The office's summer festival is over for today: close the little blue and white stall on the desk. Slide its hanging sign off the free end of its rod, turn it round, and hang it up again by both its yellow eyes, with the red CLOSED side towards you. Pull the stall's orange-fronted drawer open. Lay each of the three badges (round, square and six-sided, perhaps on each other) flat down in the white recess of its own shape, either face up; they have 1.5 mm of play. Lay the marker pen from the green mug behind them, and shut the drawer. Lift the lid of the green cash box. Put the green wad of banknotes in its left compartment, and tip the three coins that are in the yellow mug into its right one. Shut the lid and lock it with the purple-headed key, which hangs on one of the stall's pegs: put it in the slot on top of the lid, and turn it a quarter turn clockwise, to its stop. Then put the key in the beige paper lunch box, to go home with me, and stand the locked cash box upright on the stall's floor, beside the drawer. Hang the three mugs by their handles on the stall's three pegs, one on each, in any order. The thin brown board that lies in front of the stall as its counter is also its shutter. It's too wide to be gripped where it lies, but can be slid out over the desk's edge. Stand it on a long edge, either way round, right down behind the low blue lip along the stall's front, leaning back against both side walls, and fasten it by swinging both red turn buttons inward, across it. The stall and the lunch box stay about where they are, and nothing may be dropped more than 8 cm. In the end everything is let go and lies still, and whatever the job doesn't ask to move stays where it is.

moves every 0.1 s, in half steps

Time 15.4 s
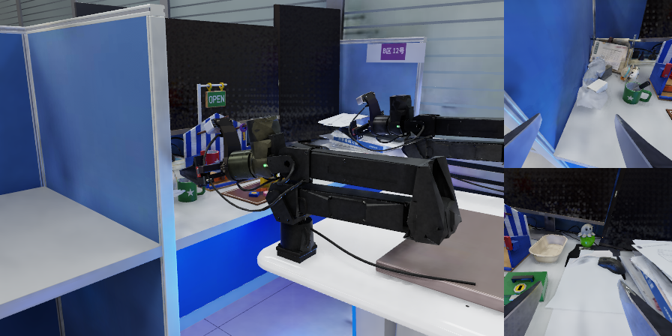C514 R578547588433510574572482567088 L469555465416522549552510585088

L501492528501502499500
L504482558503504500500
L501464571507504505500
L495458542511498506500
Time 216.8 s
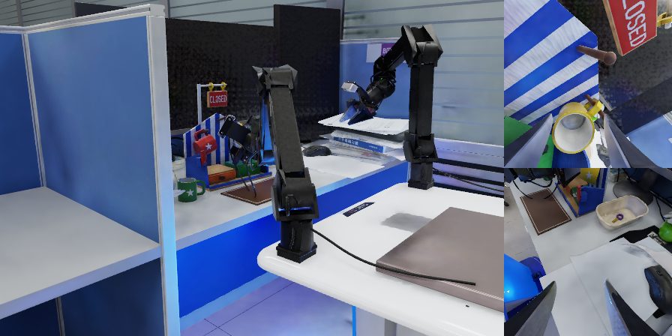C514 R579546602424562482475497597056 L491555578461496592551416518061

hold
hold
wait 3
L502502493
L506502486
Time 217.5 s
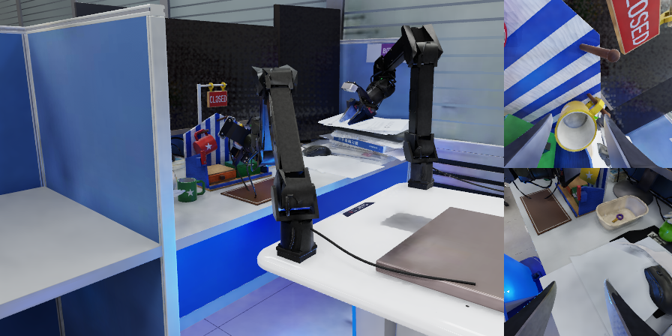C514 R579546602424562482475497597056 L491556577461498592551416519061

L510500475
L515490468
L514488450500502503500
L514492434493502504500
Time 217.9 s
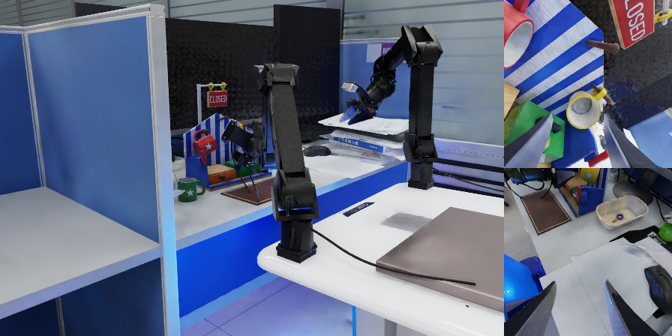C514 R579546602424562482475497597056 L493558569462500593551417521061

L500496428481506509500
L486502430471510515500
L476512431462512518500
L476520431458514519500
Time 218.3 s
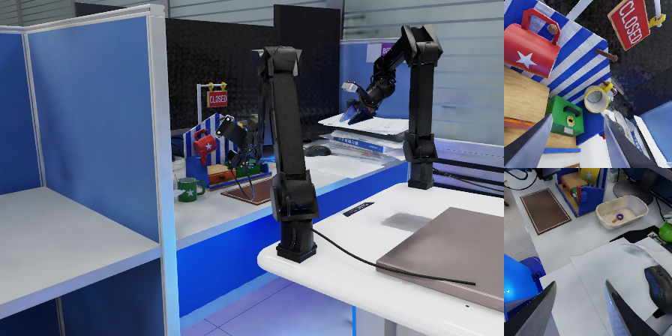C514 R579546602424562482475497597056 L490558555467514593558425532061

L480522432458516519500
L480524432456516517500
L476524433456516517500
L474526435455516519500
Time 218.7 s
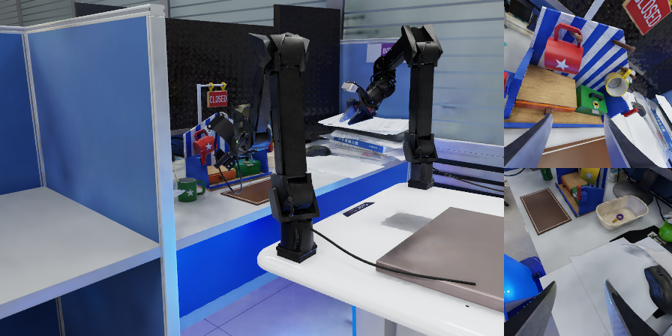C514 R579546602424562482475497597056 L485561542473535590568441543061

L473528436455516519500
L470528436455514519500
L465524440456516517500
L462520443456516517500
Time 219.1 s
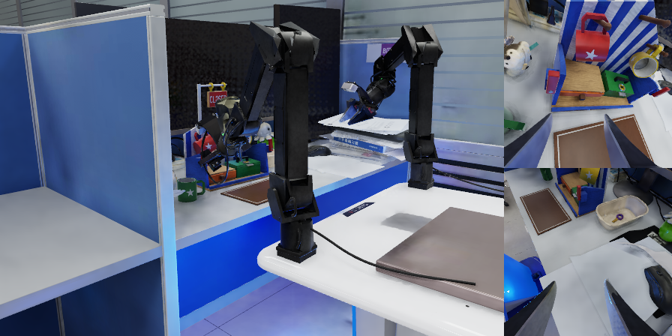C514 R579546602424562482475497597056 L478565531475555580577461551061

L459522442456516517500
L458522444456516517500
L460520450459516515500
L467516457464514513500
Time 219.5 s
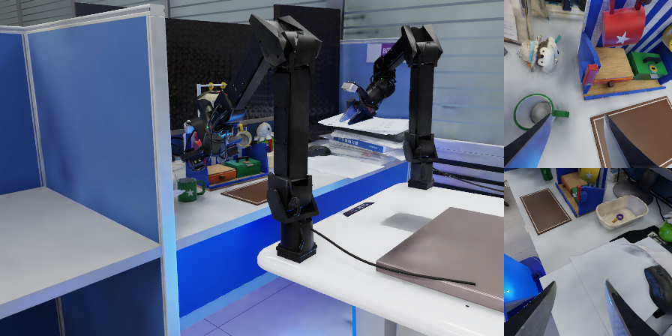C514 R579546602424562482475497597056 L469567521475571566584481551061

L474516464470512511500
L484512476480508507500
L486508481484506506500
L484506482485504508500
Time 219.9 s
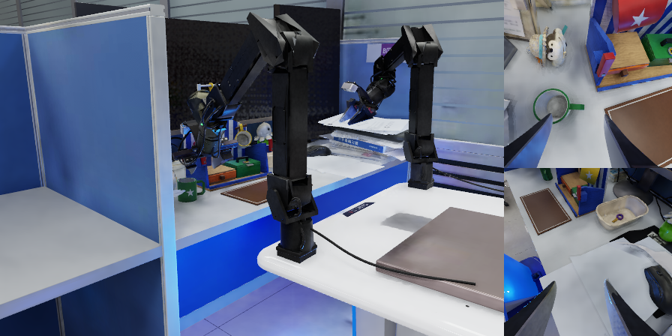C514 R579546602424562482475497597056 L466569517476577559587490548061

L484506482485504508500
L484508482487504506500
L485506484488504505500
L487506485488502505500
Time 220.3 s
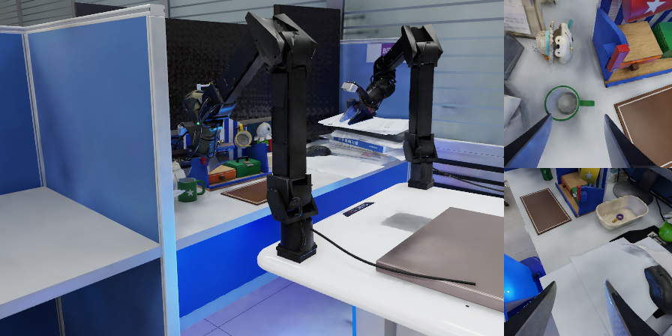C514 R579546602424562482475497597056 L464570514475580554588496547061

L487504485488502505500
L488504487488502505500
L494502490491502502500
L498502494
